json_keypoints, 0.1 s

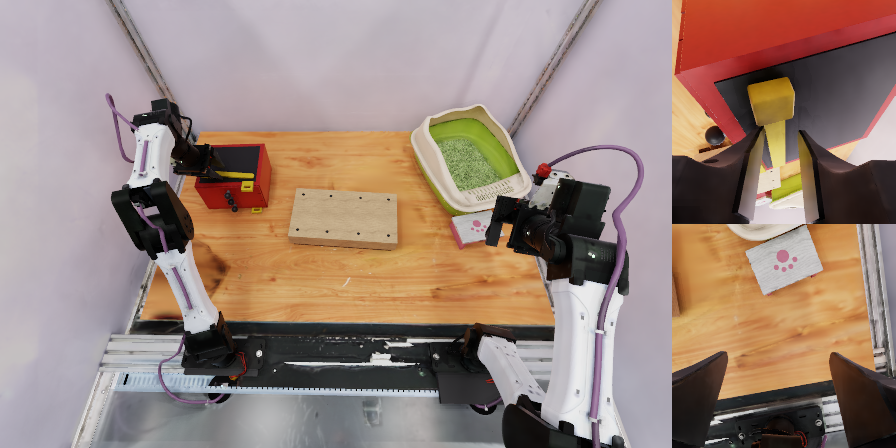R 210 -348 254, 69 -13 -71, -18 -98 0, 87. L 478 377 138, 28 -9 -96, 96 -7 29, 30. Camera -115 11 854, 50 2 -86, 2 -100 -2
{"right": {"points": [127.6, -332.4, 339.6, 219.7, -295.2, 253.7, 200.8, -400.3, 254.2]}, "left": {"points": [443.9, 388.0, 253.1, 501.7, 375.8, 145.6, 453.8, 379.1, 131.2]}}

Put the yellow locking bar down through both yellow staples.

{"right": {"points": [127.7, -332.4, 339.8, 219.7, -295.0, 253.7, 200.6, -400.4, 254.2]}, "left": {"points": [443.9, 388.7, 252.3, 486.1, 377.9, 140.0, 466.9, 379.2, 134.5]}}
